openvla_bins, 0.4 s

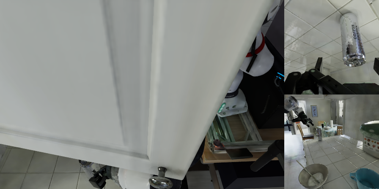R -123 229 641, -49 19 85, -66 56 -50, 84. Camera 819, 0 -66 -75

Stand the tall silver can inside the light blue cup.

120 133 129 129 128 128 254
